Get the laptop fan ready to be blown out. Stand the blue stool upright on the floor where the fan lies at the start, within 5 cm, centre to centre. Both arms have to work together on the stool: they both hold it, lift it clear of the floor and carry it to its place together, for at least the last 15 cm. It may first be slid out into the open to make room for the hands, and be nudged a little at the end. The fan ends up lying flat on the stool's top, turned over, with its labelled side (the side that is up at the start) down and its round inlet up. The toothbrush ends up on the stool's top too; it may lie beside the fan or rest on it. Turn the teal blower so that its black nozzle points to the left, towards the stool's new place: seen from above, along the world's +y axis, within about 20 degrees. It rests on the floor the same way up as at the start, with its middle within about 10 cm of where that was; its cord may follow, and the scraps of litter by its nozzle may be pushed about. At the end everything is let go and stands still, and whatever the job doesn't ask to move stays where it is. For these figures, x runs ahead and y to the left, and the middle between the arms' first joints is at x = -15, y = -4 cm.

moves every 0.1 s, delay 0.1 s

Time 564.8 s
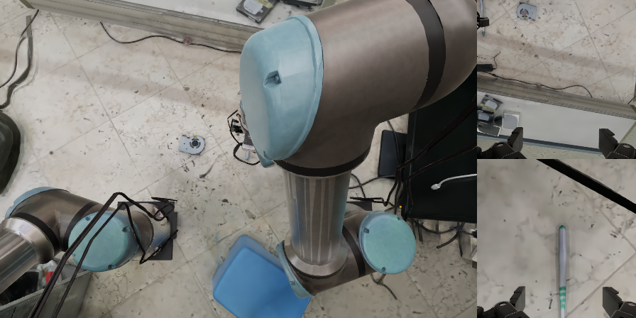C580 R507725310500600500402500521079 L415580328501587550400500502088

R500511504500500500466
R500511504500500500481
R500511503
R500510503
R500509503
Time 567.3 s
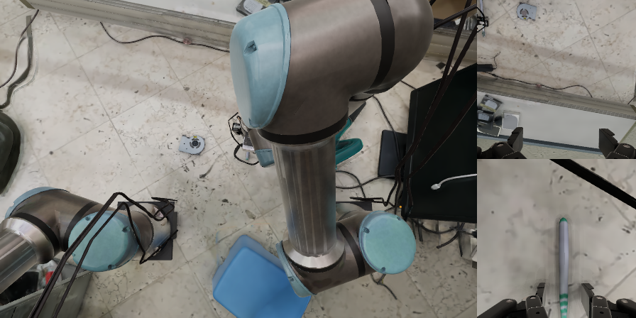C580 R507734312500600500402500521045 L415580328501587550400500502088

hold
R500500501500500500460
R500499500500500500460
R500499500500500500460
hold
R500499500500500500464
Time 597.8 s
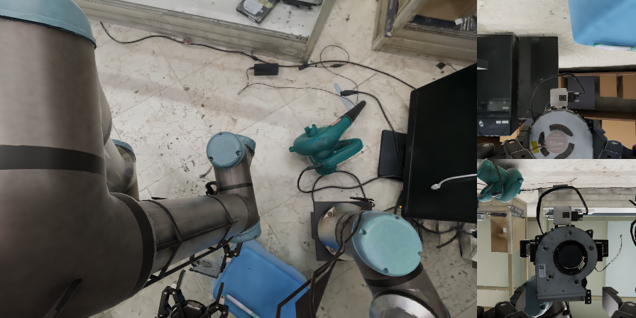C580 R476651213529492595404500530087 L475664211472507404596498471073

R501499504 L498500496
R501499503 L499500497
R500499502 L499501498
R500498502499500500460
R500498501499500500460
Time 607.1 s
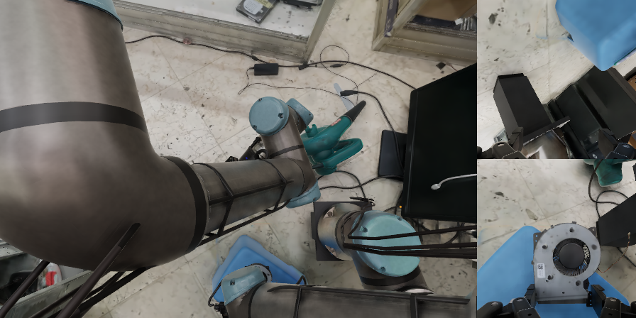C580 R509689191526593525596475490065 L482677250437541434545449426087

R497507474488541528490
R497504476488537524490
R497501479489532520490
R498499483490527516490
R499498486492521512490
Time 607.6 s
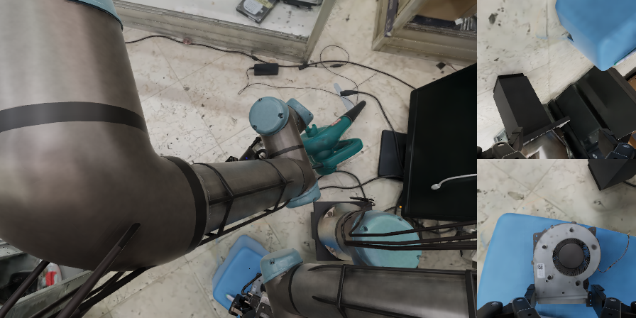C580 R508691183507600506589497454065 L482677250437541434545449426087

R499498490494515509490
R500499494496509505490
R500500497497505503490
R500500499499502501490
hold
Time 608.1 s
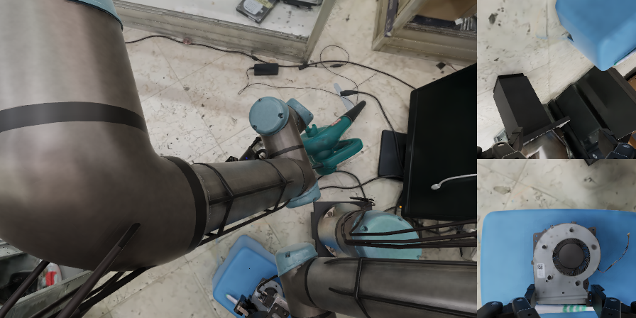C580 R508691181500600500582500443065 L482677250437541434545449426087

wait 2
R500504500
R500507500
R500512500
R501516501
R501519501
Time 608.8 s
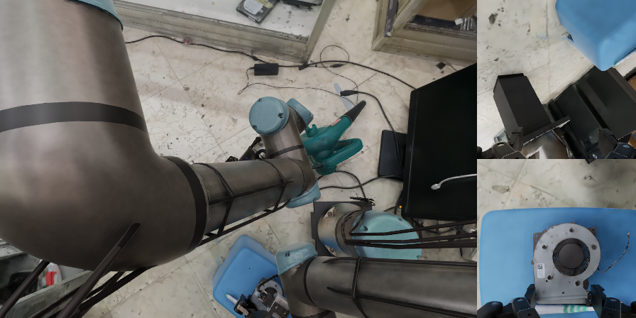C580 R508692181500600500582500443065 L482677250437541434545449426087

R501520501500499500490
R501518501
R501517501
R501513501
R501511500
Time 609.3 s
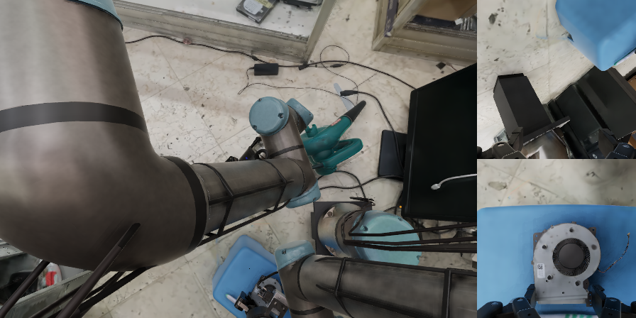C580 R508698181500600500582500443065 L482677250437541434545449426087

R500507500
R500505500
R500502500500499500523
R501500500500499500523
R501496500500499500523
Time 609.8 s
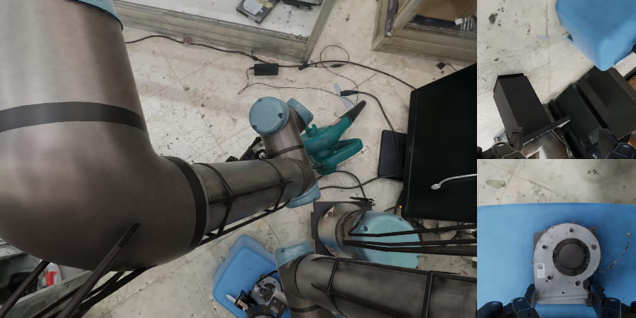C580 R508699181500600500583500444065 L482677250437541434545449426087

R501493500500500500523
R501488500500500500522
R500484500500500500507
R499481500
R499479500
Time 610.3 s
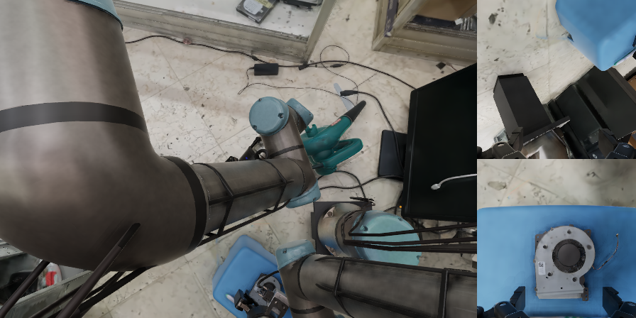C580 R509696181500600500583500444087 L482677250437541434545449426087

R499478500
R499478500
R499479500
R499480500
R500485500
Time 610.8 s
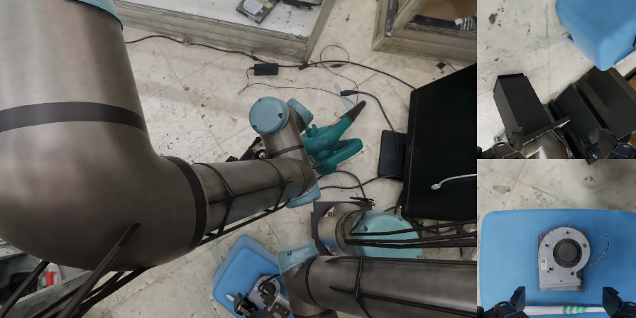C580 R508690181500600500583500444087 L482677250437541434545449426087

R500490500
R500494500
R499497500
hold
hold
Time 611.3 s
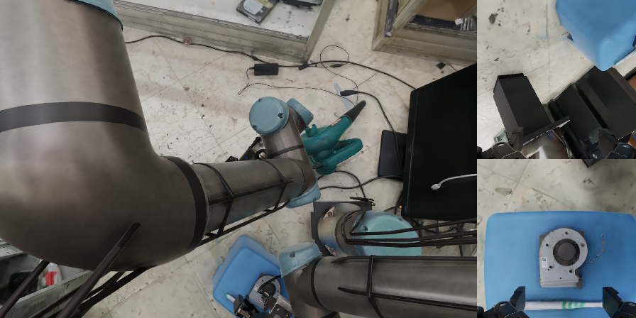C580 R509688181500600500583500444087 L482677250437541434545449426087

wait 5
R501501496500497500500
R504503484502489499500
R508508467504478498500
R514513448506465498500
R523520431508455497500
R532525420509448497500
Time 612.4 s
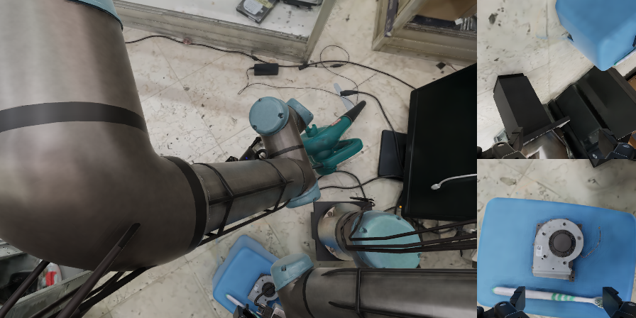C580 R510689173501600503592501461087 L482677250437541434545449426087

R539529417510447498500
R542529424509451499500
R537525440507462499500
R528518460505474500500
R518512476503485500500
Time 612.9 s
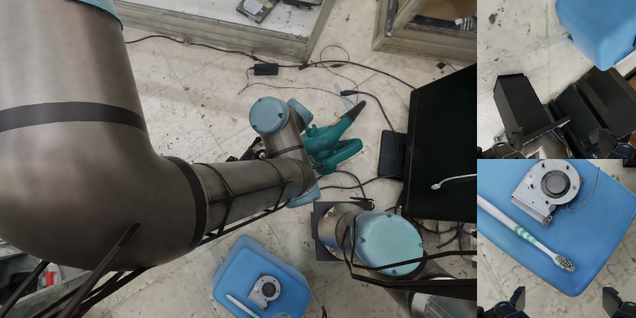C580 R521696152499599512600500506087 L482677250437541434545449426087

R510507488502492500500
R505504494501496500500
R502502497
R501501499
hold
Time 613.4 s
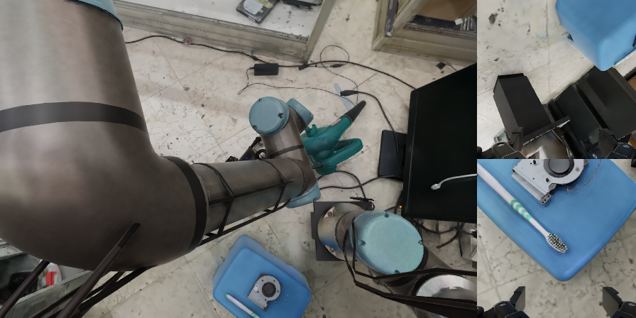C580 R524698148498599514599500516087 L482677250437541434545449426087

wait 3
L499501500500501500500
L499505498501504497500
L499511495501509493500
L499518492502514487500
L499524489502520482500
L501530486502526476500
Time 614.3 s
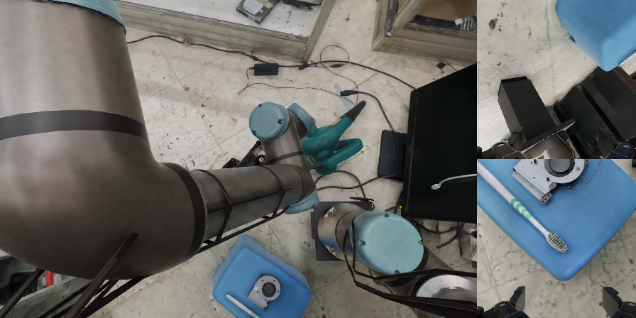C580 R524699148498599514599500516087 L482681249435546439535448423087

L503535483502531472500
L506538481502536468500
L509539479501540465500
L513538478500543462500
L517535475499545461500
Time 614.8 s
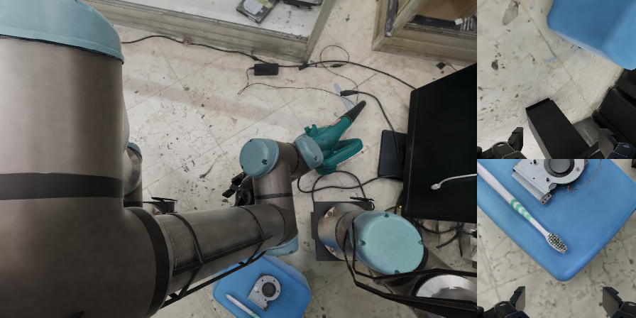C580 R524698148498599514599500516087 L483692243436568464489446417087

L521531473498547460500
L524526470497547459500
L525520467497547460500
L526513465496545461500
L525506464495543463500
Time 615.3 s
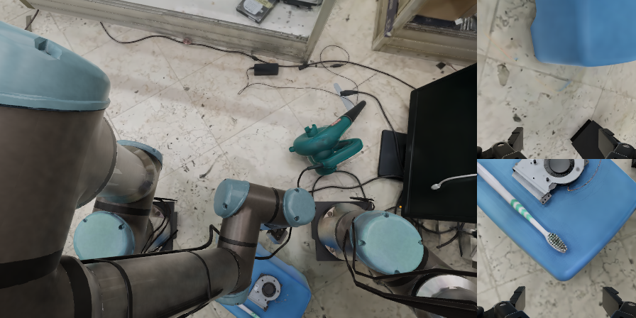C580 R524698148498599514599500516087 L490700235459591490432462437087

L523500463494540465500
L520496464494536468500
L517492466494532471500
L513491470494527475500
L510490476495522480500
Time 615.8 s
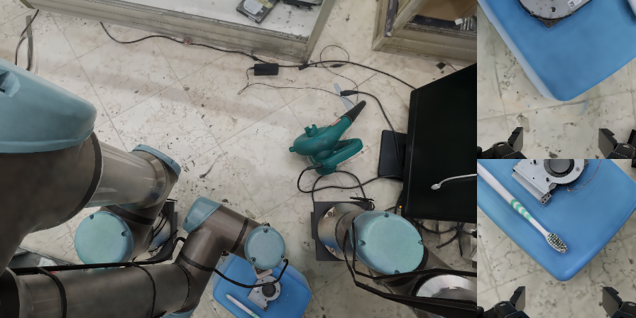C580 R524698148498599514599500516087 L497700225489599496405488470087

L506492482496516486500
L504494489498510491500
L502497494499506495500
L501498497499503497500
hold
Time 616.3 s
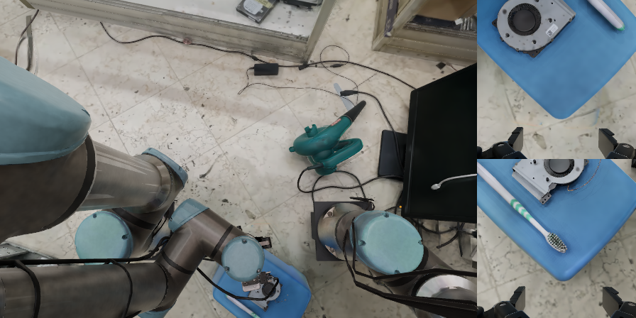C580 R524698148498599514599500516087 L499698220500600494401499483087

hold
hold
hold
hold
hold
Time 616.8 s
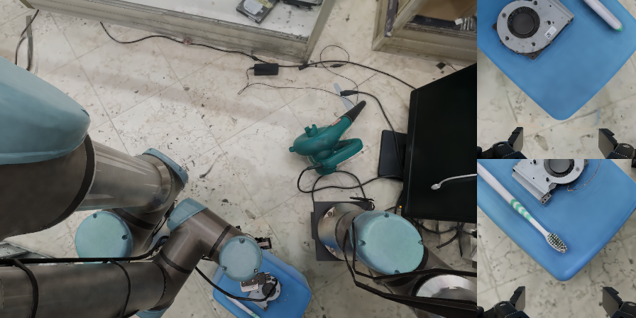C580 R524698148498599514599500516087 L499698220501600493401500484087

hold
R500503501 L500503499
R501506502 L499506498
R501510503500499500500 L499510496501498501500
R502513505 L498513495
R501512505 L498511495
R501512505 L499512495
R501512505500498500500 L499512495
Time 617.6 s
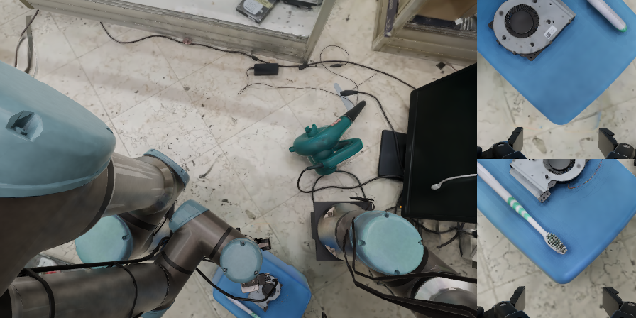C580 R524701149497599514599500517087 L498701219501600494401500483087

R501512505 L499512495500499500500
R501510505 L499510496
R500510505 L499509497
R500509505 L500509497
R500509504 L500509498
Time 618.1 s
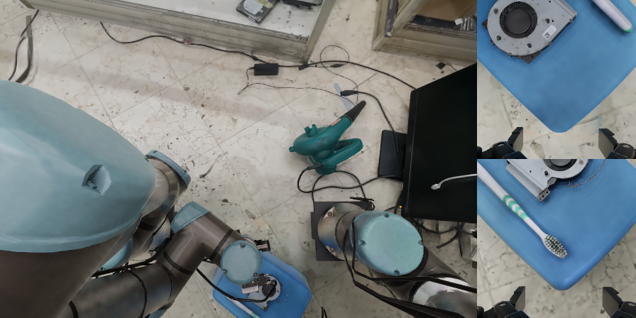C580 R525704150497599513598500518087 L498704218501600494402500482087

R500509504 L500509498
R500508504 L500508498
R500507504 L500508498
R500507504 L500507498
R500506503 L500506498
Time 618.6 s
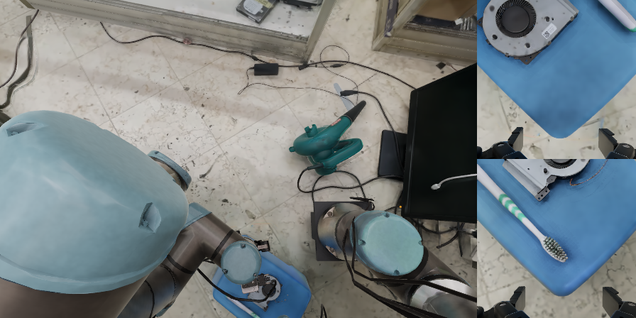C580 R524707151497599513598500519087 L498706217501600494402500482087

R500506503 L500506498
R500505503 L500505498
R500505503 L500505499
R500505503 L500505499
R499504503 L500505499
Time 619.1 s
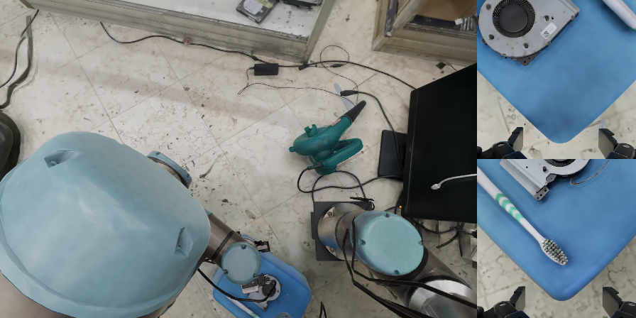C580 R524708151497599513598500519087 L498708216501600494402500482087

R500504502 L500504499
R500503502 L500504499
R500504502 L500504499
R500504502 L500504499
R500504503 L500504499
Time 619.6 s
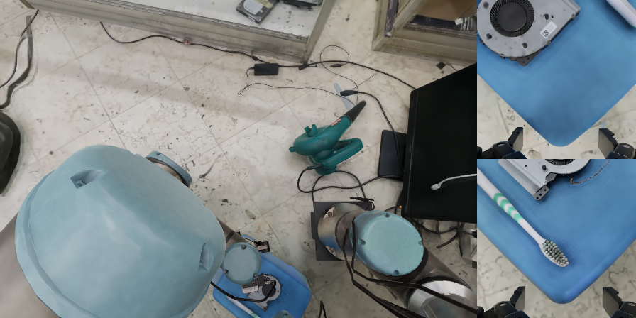C580 R524709152497599513598500519087 L498709216501600494402500482087

R499504503 L500504499
R499504503 L500504499
R500503502 L500504499
R500503502 L500503499
R500502502
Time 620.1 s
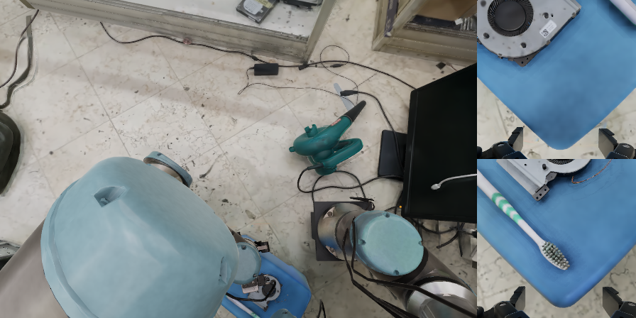C580 R524710152497599513598500519087 L498710216501600494402500482087

R500501502
hold
hold
hold
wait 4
R500500499500500500480 L500499500500500500481
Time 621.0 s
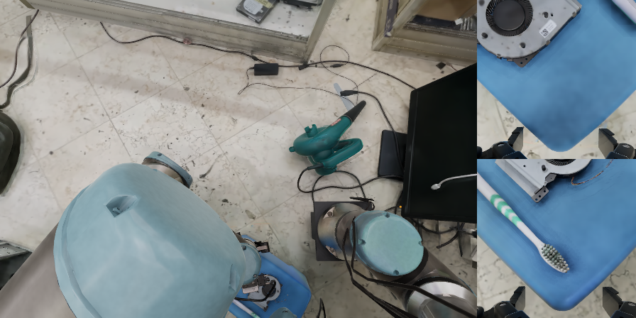C580 R524710153497599514598500519087 L498710216501600494402500482087

R500499499500500500480 L500498500500500500481
R500499500500500500480 L500498499500500500481
R500499501 L500498499
R499499502500500500488 L500499497500500500489
R499499503 L501499496
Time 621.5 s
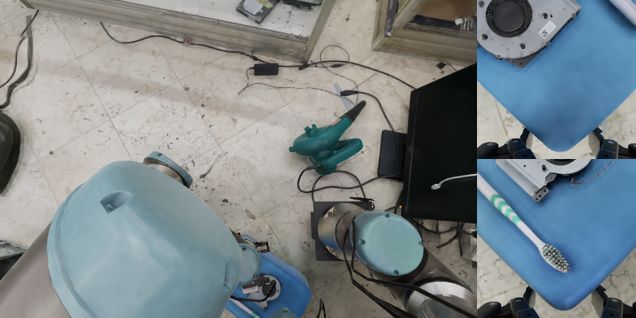C580 R524710153497599514598500519068 L498710216501600494402500482068

R499498504 L501499496
R499498505 L501498495
R500496504 L501496495
R500494504 L501494496
R500491503 L501490496
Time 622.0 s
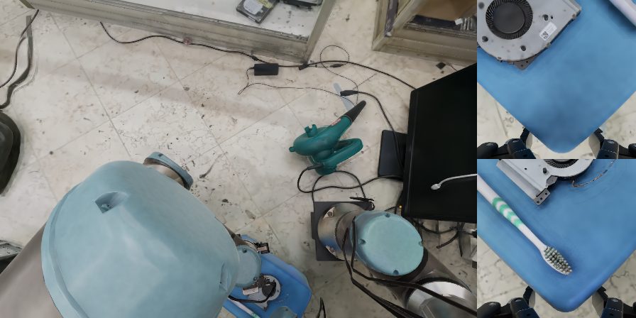C580 R524710153497599513598500519068 L498710215501600495402500482068

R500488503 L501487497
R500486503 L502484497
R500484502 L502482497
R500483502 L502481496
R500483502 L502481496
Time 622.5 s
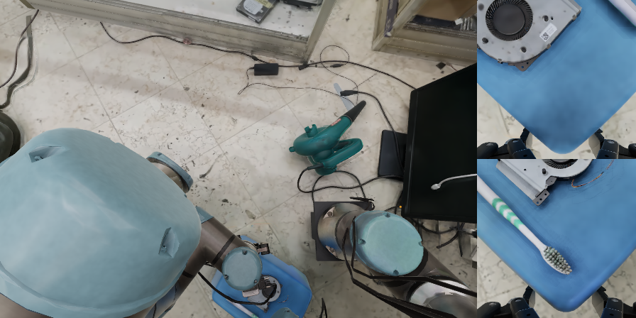C580 R524706154497599513598500519068 L498706215500600495402499482068

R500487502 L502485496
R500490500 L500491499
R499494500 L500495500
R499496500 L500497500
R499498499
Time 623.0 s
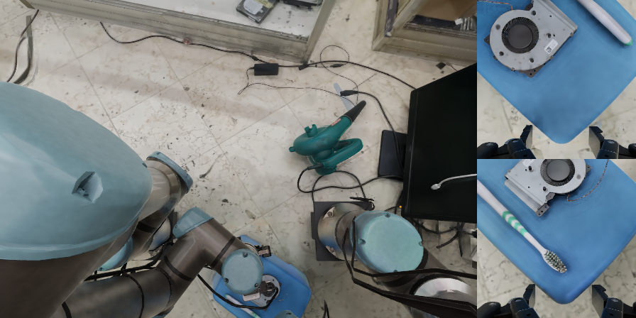C580 R524703154498599514598500519068 L499702214501600494402500482068

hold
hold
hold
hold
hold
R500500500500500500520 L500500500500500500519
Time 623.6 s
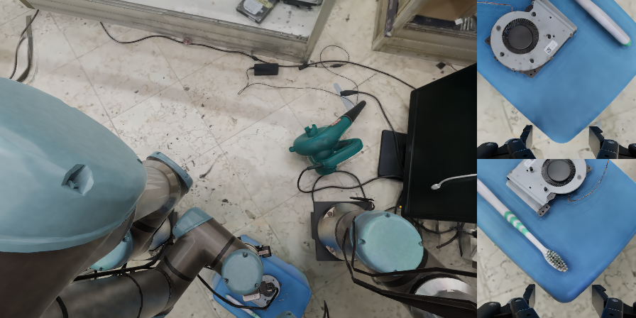C580 R524702154497599514598500519068 L499702214501600494402500482068

R500499500500500500520 L500499500500500500519
R501501498500500500520 L499501502500500500519
R501503496500500500520 L499503504500500500519
R501506494500500500512 L499506506500500500511
R502509493 L498509508
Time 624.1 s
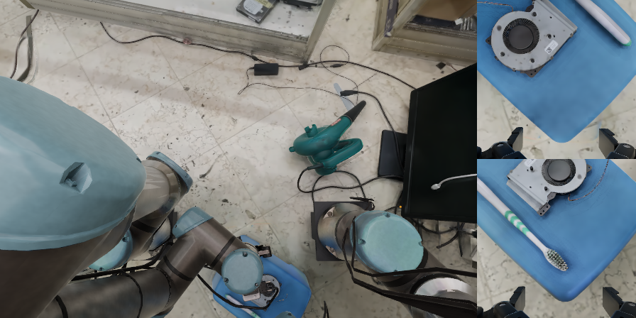C580 R524702153497599514598500518087 L499702215501600494402500482087

R501509494 L498509507
R501510496 L498510505
R501511497 L499511503
R501511498 L499511502
R501509499 L499509502
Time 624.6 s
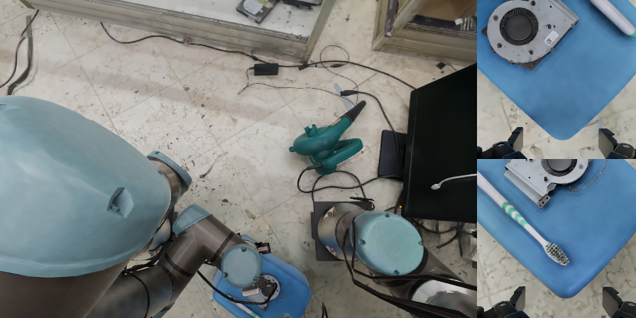C580 R524705152497599514598500518087 L499705216501600494402500482087

R501509500 L499509501
R501509501 L499508500
R501509501 L499508500
R501509502 L499508499
R501508502 L499508499
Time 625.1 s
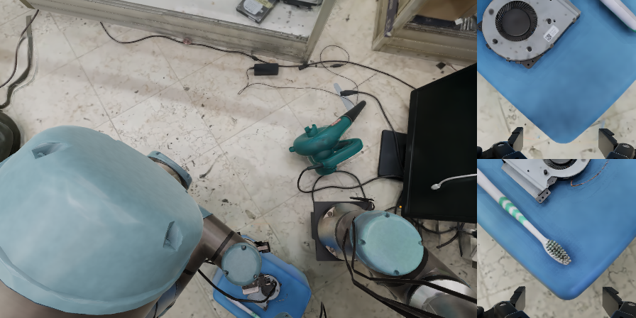C580 R524707152497599513598501518087 L499707216501600494402500482087

R501508502 L499507499
R501507502 L499507499
R501507502 L500506499
R501506502 L500505499
R501506502 L500505499
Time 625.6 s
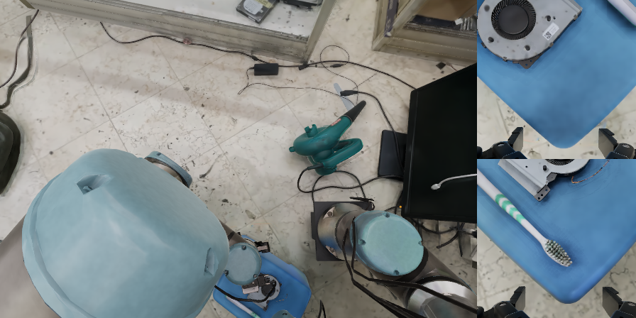C580 R524709152497599513598501518087 L499709216501600494402500482087

R501504502500500499480 L500503499500500500481
R501503502500500499481 L500502500500500500481
R501502503500500499481 L499501499500500500481
R501501503 L500500498
R501501504500500500488 L500500498500500500488
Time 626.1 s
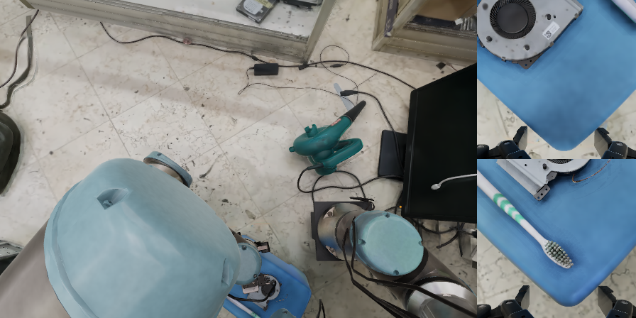C580 R524710152497599513598500518068 L499710216501600494402500482068

R501501504 L500500497
R501501504 L500500497
R500500504 L500499497
R500499504 L500499496
R500499504 L500499496
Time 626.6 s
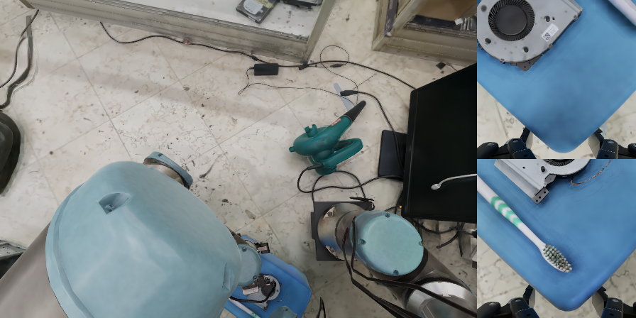C580 R524710153497599513598500518068 L498710215501600494402500482068

R500499504 L501498497
R499499503 L501498496
R499499503 L501498497
R499499503 L502498497
R500500503 L502498497
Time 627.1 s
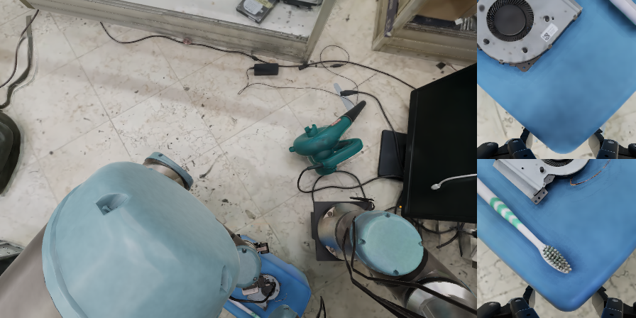C580 R524710153497599513598500518068 L498710215500600495402499482068

R500500503 L502498497
R500500503 L502499496
R500500503 L502499496
R500500502 L502499496
R500500502 L502498496
R499500502 L502498497
R499500503 L502498497
R499500503 L502498496
R499500504 L503498495
R499500504 L503498495
R499499505 L503498494
R499497505 L503496494
R499495505 L503494494
R499492504 L503490494
R500489504 L504486494
R500486504 L504483494
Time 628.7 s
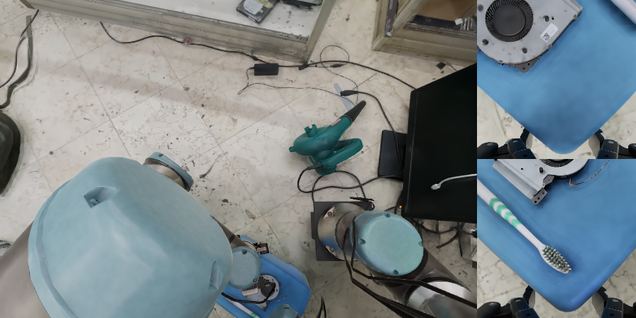C580 R524708154497599512598500518068 L498709215500600495402499481068

R500484504 L504481494
R499483504 L504480494
R499483503 L504480494
R499487503 L504484494
R499491503 L504488494
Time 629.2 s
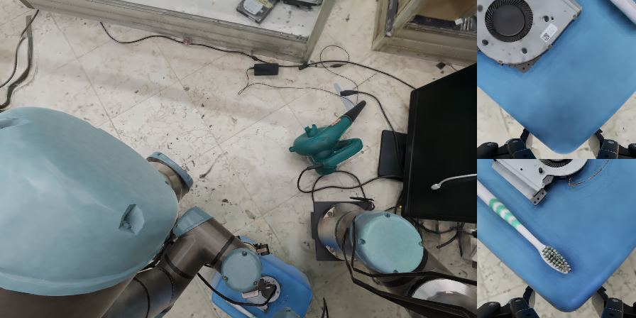C580 R524704154498599512598500518068 L498704215500600495402499481068

R499495503 L504492494
R499497503 L504494494
R499499503 L504496494
R499499503 L504496494
R499500503 L504497494
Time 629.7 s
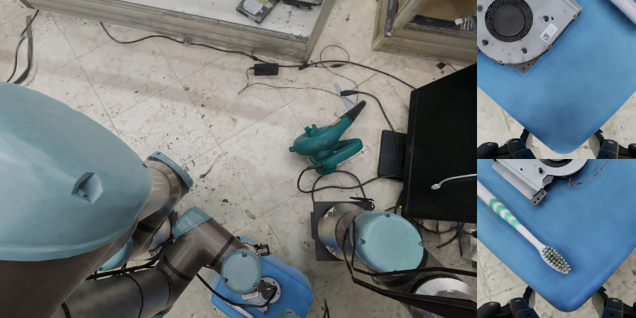C580 R524702154498599512598500518068 L498703215500600495402499481068

R499500503 L504497494
R499500503 L504497494
R499500503 L504497494
R499500503 L504497494
R499500503 L504497494
R499500503 L504497494
R499500503 L504497494
R498500506 L504497497
R498499509 L504497500
R497499514501501500500 L505496506
R496499520 L505496512498502499500
R496499518 L504496510
R494499520501502500500 L504497513
R493500522 L503497515499502499500
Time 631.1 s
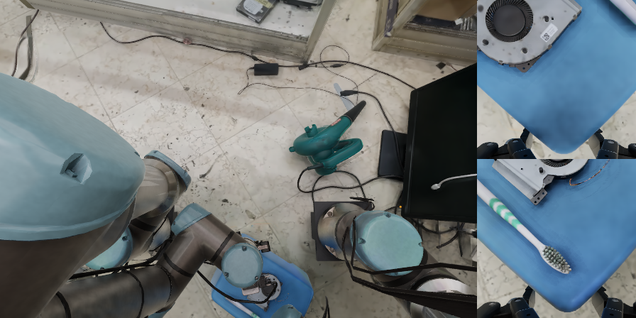C580 R524702157498599512598500517068 L498703219500600495402499483068

R493500524501503500500 L503497517
R493500526501503501500 L503497519499503499500
R492499527501503501500 L503497520499503499500
R493499524 L503497517499503499500
R492499525 L502498517499502499500
